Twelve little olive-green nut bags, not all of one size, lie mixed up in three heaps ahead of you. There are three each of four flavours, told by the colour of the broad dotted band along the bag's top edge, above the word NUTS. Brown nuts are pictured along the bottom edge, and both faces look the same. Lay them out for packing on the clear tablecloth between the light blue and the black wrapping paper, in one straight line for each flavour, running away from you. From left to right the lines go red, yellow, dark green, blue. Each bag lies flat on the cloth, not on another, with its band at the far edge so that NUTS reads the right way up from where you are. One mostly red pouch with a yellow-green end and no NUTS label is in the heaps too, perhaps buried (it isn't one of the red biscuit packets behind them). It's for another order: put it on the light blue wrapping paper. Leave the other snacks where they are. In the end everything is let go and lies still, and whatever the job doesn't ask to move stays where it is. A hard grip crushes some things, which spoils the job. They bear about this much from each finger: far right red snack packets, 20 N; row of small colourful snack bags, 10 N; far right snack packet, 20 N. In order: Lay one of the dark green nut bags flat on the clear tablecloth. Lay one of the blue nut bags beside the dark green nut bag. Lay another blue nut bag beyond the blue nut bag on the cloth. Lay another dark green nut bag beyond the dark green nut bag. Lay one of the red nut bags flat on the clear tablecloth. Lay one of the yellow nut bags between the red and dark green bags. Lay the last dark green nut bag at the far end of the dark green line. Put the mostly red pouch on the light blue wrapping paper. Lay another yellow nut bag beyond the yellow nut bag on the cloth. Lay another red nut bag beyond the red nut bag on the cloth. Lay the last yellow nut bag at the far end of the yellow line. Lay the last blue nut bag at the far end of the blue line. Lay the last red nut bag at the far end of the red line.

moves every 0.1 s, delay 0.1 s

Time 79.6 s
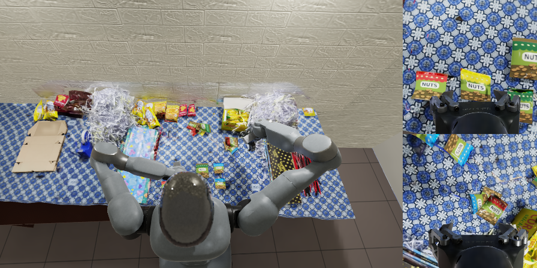C561 R567801398486597519454476585093e609669323 L471822342503599513599496513086e384716342

R473505525497509503495 L477478510508503500500
R473505524497509503495 L474480508508504500500
R474505525498508503500 L473485508509504500516
R473506524498509504500e485517521 L469489510510504500516
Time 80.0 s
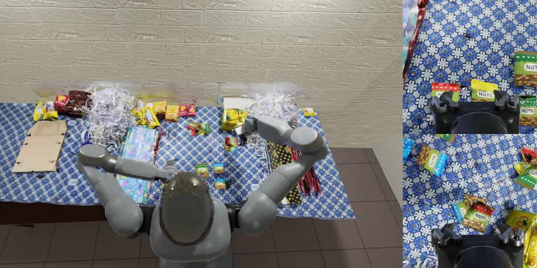C561 R556803407484597517466478592087e602673333 L462814348504597524599494509088e374709335

R474506524498509503500e486518519 L469492508509504500512
R473506524497509503500 L469492509510504500500
R471505525497509504500 L468492509511504501500
R473505525498509503500 L469493508509504501500e471497449
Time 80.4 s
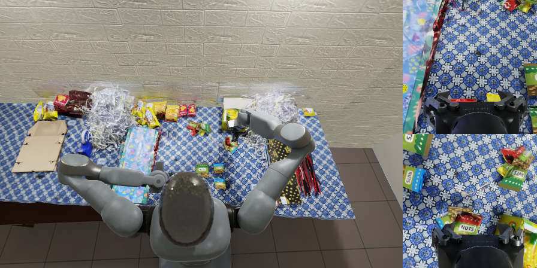C561 R545805417481597516480480596086e596680342 L450810353506592539600493502101e361704320

R474506524498509503500 L469493509509504500500e473499443
R472505524497509503500 L468492511510504500500
R473505523497509503500 L469493509510503501500
R475505522497509503500e481521514 L468493510510503502500
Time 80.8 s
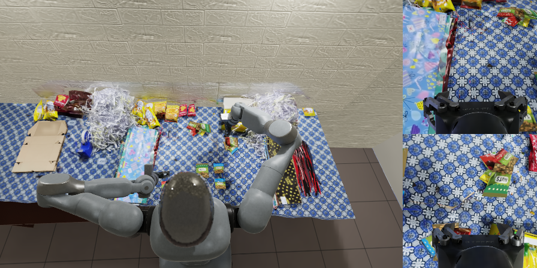C561 R535807427478596515494484598086e587686349 L437807358509585552600493494101e351702298

R478505520497509503500e483522512 L467493510510504502500
R479504519497509504500 L467493511510504502500
R481503516497509504500 L466494512509504502500
R484503515497509503500 L465494513510504502500
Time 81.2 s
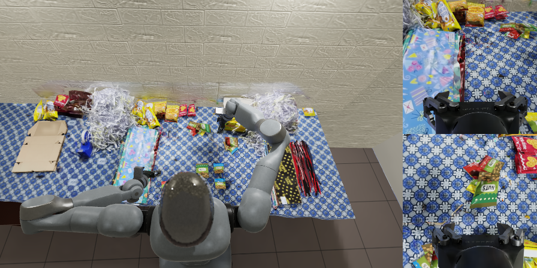C561 R527809434475596513508488599086e580693354 L425803363511576564599497486101e347701275

R486503513497509503500 L464494513510503503500
R487502511496509503500 L464495511508504504500
R489502509496510503500 L464493513508506504500e505490474
R489502509497509503500 L464492514507506504500e504488481
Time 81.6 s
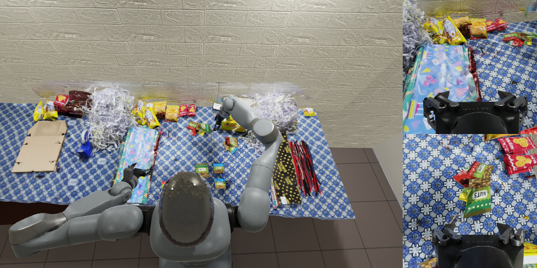C561 R522810439473595512522494597086e574698356 L413801368515567572598502478101e348700258

R489503508496508503500 L464493514503509506500
R489502508496508503500 L465493514500511507500
R492501507498506502500 L471493512499507505500
R496501503 L476493510496507504500
